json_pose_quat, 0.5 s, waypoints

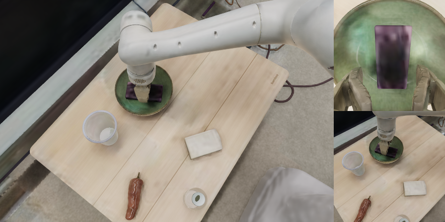R 721 -24 70, 0 0 -100, 49 -87 0, 81. Camera 458 231 819, 19 -29 -94, -83 -56 0
{"arm": {"position": [0.721, -0.024, 0.070], "rotation": [0.001, 0.968, 0.251, -0.002], "gripper": 0.081}}

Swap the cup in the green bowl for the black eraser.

{"arm": {"position": [0.606, -0.007, 0.100], "rotation": [-0.003, 0.942, 0.335, -0.001], "gripper": 0.095}}
